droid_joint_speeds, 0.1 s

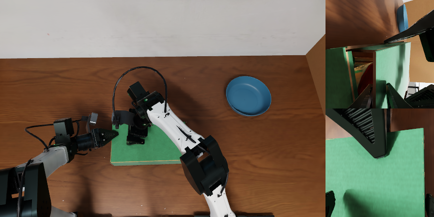R joints 35 126 105 -59 -30 -50, 335 81 94, -17 50 -85, 98 1 -19, 90. L joints 8 101 39 3 68 -20, 331 142 87, 33 -88 -33, -12 -38 92, 13. Camera 78 -32 896, 41 -2 -91, -2 -100 1

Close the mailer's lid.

[-0.06, -0.09, 0.17, -0.16, 0.09, -0.12, 0.18, 0.00, 0.01, 0.02, -0.04, -0.05, 0.09, 0.90]
